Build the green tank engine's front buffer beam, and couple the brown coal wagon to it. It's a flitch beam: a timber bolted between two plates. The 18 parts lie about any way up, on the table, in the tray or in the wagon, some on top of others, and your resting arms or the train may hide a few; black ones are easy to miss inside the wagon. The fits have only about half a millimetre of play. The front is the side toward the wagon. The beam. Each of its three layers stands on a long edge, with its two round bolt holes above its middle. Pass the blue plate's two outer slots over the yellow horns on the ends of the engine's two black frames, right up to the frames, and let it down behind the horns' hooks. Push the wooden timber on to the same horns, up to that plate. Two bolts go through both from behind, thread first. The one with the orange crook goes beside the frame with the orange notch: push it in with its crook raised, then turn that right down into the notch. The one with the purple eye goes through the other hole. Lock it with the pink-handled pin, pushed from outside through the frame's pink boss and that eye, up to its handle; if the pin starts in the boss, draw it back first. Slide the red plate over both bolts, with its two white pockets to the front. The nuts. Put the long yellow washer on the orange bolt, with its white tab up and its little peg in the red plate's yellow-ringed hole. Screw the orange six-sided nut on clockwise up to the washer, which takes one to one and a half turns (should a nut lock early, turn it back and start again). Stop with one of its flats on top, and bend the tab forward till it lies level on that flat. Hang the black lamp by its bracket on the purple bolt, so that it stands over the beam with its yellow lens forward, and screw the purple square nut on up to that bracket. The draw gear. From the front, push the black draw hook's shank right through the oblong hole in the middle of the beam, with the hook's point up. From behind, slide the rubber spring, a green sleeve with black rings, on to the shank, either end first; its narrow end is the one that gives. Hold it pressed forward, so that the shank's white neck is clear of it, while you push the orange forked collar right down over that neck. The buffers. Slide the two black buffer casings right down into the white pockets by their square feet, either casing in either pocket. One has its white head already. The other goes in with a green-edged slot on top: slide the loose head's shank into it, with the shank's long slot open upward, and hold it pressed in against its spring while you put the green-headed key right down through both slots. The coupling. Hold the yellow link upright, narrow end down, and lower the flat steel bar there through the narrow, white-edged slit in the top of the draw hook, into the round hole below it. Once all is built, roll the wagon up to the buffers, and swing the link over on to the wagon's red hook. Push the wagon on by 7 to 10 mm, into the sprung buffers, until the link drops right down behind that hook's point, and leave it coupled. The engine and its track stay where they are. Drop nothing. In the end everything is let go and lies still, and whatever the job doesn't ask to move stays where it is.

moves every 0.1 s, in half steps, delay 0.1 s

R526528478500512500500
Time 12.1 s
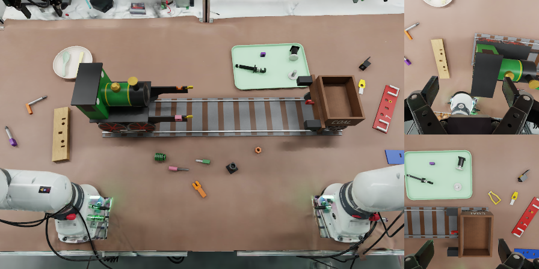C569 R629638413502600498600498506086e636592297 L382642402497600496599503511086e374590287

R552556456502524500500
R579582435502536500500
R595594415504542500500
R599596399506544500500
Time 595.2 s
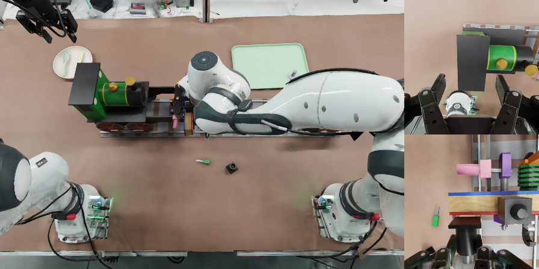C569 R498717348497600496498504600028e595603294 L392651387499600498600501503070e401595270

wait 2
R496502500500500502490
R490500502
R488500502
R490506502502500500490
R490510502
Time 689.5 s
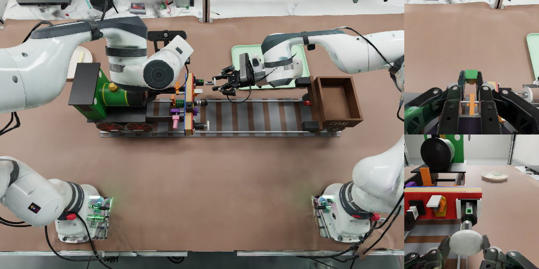C569 R509729400407538504502495600046e652644355 L472686401497571570600502503015e387592290

R498498512504500504490
R500494512
R500492512
R500492510
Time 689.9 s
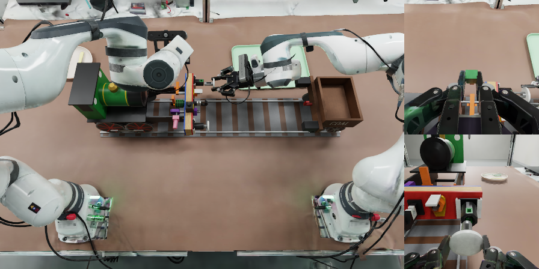C569 R508730400407537504502495600046e652646356 L472686401497571570600502503015e387592290

R500494508
R502494508
R502496508
R496494508506498502490
R490494510508496500490
R484494510508496500490
R480496508506496500490
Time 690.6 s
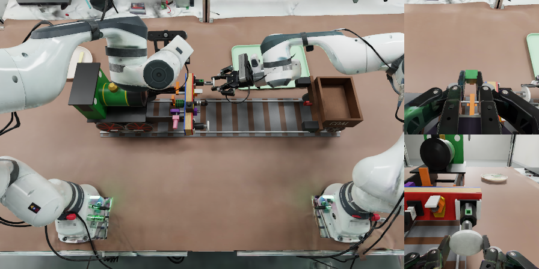C569 R508729400407536504502494600046e652646356 L472686401497571570600502503015e387592290

R480498506e496526508
R484500506e500526508
R488500506
R490502504
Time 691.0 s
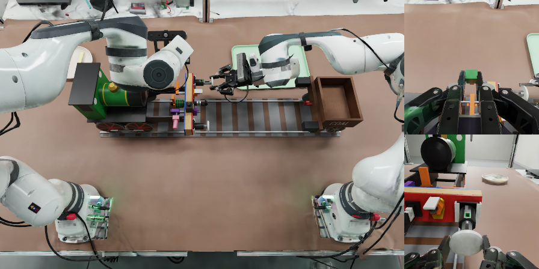C569 R506729401407537504500491600046e651647356 L472686401497571570600502503015e387592290

R494500504
R494500502
R496500502
R496500502
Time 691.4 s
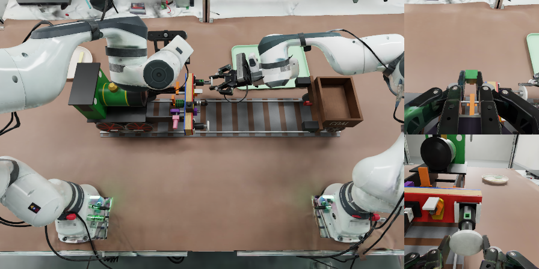C569 R506729401407537504501491600046e652648356 L472686401497571570600502503015e387592290

R496500502
R496500502
R496500502
R496500502
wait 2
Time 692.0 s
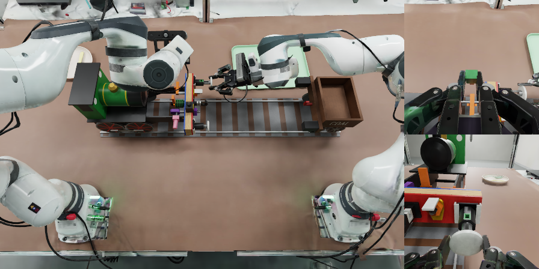C569 R505729401407537503500491600046e652649357 L472686401497571570600502503015e387592290

hold
hold
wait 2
R494500502 L534516500
R486500502 L566532501
